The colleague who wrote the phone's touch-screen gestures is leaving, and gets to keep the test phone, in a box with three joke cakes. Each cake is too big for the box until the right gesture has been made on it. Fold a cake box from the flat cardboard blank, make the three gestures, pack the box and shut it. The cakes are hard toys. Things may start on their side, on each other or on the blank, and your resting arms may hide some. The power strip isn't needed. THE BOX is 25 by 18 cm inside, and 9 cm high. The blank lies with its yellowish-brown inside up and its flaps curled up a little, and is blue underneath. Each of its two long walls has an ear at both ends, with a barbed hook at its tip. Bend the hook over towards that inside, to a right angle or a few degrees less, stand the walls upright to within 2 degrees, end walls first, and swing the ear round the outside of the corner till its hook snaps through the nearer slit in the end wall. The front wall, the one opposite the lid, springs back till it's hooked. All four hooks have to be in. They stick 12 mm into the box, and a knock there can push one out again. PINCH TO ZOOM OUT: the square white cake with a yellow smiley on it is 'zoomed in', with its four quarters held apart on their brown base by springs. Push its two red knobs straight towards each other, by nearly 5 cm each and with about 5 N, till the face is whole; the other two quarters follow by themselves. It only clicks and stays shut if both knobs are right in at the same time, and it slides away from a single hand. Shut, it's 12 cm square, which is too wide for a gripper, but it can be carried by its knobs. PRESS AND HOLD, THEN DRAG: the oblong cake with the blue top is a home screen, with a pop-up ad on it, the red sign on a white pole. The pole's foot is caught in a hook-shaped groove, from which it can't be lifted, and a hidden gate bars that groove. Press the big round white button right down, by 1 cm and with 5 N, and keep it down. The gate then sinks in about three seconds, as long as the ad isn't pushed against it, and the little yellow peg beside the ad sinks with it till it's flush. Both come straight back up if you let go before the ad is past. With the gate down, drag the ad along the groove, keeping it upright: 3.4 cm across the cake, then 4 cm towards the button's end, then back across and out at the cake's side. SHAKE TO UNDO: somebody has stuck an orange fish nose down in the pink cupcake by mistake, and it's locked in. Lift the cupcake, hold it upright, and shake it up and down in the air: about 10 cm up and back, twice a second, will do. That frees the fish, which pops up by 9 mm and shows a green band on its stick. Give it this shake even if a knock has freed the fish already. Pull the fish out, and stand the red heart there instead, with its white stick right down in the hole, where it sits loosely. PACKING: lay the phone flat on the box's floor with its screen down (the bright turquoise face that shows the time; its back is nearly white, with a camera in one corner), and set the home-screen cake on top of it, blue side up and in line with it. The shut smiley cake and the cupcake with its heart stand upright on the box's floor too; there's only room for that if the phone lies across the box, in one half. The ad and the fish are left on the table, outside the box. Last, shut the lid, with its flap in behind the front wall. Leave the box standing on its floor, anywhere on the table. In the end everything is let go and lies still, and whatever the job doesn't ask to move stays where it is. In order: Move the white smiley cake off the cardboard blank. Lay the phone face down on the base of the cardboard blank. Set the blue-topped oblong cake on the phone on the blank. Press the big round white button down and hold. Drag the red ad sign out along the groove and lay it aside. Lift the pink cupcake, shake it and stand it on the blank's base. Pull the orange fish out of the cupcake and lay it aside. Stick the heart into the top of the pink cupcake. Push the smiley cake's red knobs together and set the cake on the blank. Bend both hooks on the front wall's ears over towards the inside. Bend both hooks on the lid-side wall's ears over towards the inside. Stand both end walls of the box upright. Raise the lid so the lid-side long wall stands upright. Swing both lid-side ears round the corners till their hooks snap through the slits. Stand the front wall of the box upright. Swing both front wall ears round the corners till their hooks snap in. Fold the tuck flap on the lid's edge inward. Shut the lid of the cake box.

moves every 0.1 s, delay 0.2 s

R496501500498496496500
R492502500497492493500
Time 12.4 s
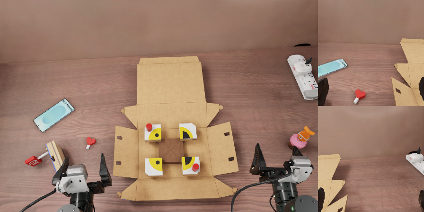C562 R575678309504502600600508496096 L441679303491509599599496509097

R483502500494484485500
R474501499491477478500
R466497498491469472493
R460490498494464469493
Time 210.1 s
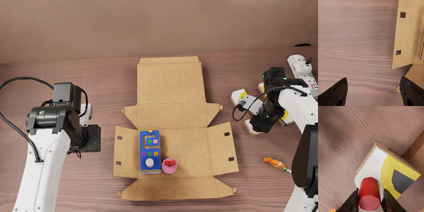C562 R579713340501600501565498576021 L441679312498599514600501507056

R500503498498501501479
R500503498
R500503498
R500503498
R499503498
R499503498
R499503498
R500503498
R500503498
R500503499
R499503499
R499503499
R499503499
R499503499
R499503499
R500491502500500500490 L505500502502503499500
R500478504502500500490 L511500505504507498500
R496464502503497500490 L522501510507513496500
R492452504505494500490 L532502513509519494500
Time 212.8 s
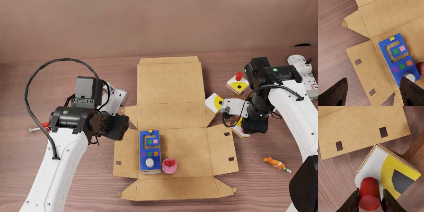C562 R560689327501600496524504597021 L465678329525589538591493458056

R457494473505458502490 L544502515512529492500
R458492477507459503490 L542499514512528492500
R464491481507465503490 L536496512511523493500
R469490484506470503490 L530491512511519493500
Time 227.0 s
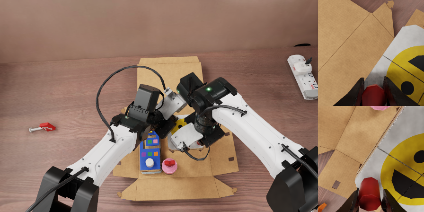C562 R524690320502600499446502584021 L505693340553573543562501422021

R499502501 L502500498
R499502501 L502500498
R499502501 L502500498
R499502501 L502500498
R499502501 L502500498
R499502501 L502500498
R499502501 L502500498
R499502501 L502500498
R500501500500501500490 L502500498
R500500500500500500490 L502500498
L502500498
L503500498
L502500498
L502500498
L502500498
L502500498
L502500498
L502500498
L502500498
L502500498
L502500498
L502500498
L502500498
L502500498
R504500497 L503502496
R508499495 L504504495
R510499493 L504506494
R512497492 L505506493
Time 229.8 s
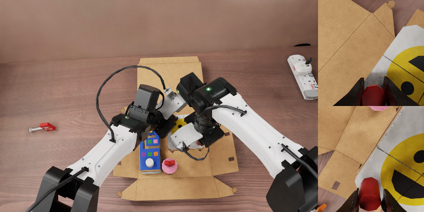C562 R524691320502600499446502584021 L505693340553573543563501422021

R509496493 L504502495499502500530
R506496496 L503499498500502500530
R506495497 L498490496501502500523
R508495494 L488482497
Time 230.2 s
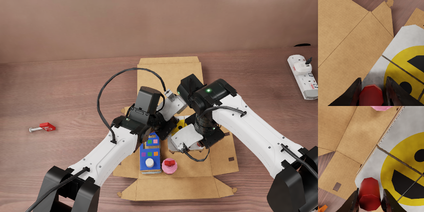C562 R524692320501600499447502585021 L506694339554573543562501421038

R508495494 L481473496502499499500
R511495496501498497490 L478464496503499498500
R514496498502498495490 L481464497503499496500
R515497498501498495490 L486467500504500496500
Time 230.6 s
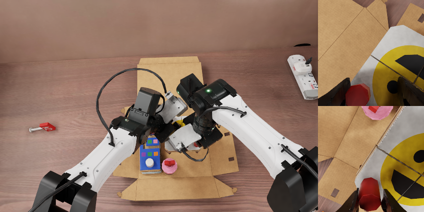C562 R522691319497600497447501585021 L504692336552575541561501421050

R515498498501498495490 L493480502502500496500
R516498498501498494490 L498490504501500497500
R516498497501498494490 L498492506
R515498496501498495490 L495492507501498498500
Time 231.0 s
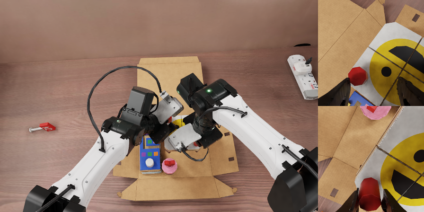C562 R522691319497600498447500585021 L501688333553574540560501420050

R515498496500497495490 L494493508501497499500
R515498495500497495490 L494493508502497499500
R514498495500497495490 L494493508502497499500
R514498495500497495490 L494493508502497499500
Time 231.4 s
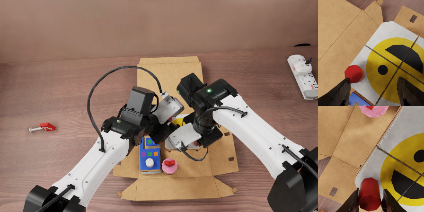C562 R522691320497600499448499585021 L502687333554574540559500419050

R514497495500497495490 L494493508501497499500
R515497495500497495490 L494493508501497499500
R514498494500497495490 L494492508502497499500
R514498494500497495490 L494493509502497499500
R515498494500497495490 L494493509502497499500
R515498494499496495490 L494493508501497499500
R515498493499496495490 L494493508501497499500
R515498494499496495490 L494493508502497499500
R520496488500496495490 L485481511503497498500
R524495483500496495490 L477470513505497498500
R531499490500496496490 L468470506498492498500
R536504499499496496490 L461469503493486498500
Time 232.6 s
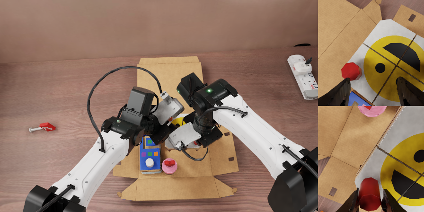C562 R522691320497600500449498586021 L501688332554575538559498419050

R534524503496496496490 L458478493484480499500
R529540500494494495490 L456488487478476500500
R522541492492493494490 L455496484474473501500
R519537487490492494490 L455499484473471501500
